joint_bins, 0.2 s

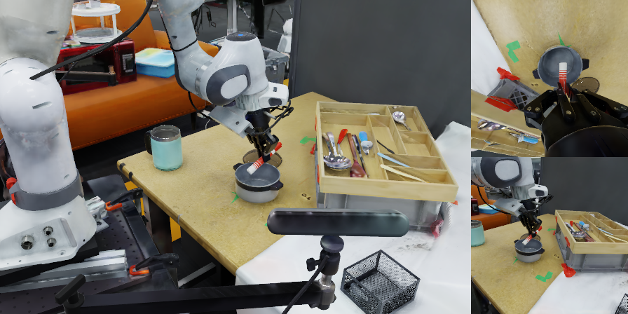R joints 2 20 3 -140 -5 174 0, 536 55 107, 22 2 -97, -14 99 -1, 16. Camera 10 -830 710, 38 77 -51, 90 -44 0

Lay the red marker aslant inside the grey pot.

126 128 129 128 128 128 127 2
